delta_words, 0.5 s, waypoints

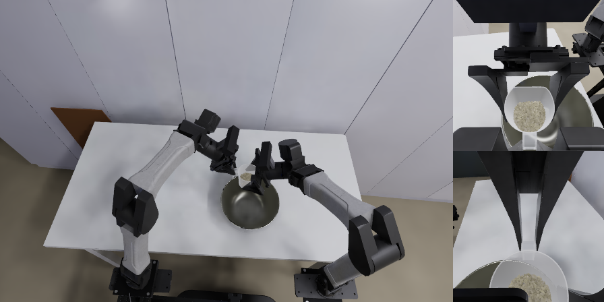R 90 828 425, -88 44 17, 20 2 98, 73. L 37 789 437, 79 59 -18, -21 -2 -98, 14. Camera 991, 2 84 55, 100 -2 0

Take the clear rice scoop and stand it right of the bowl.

R left 1 near 1 tipaway 0 close 49 L right 0 tipaway 0 close 14
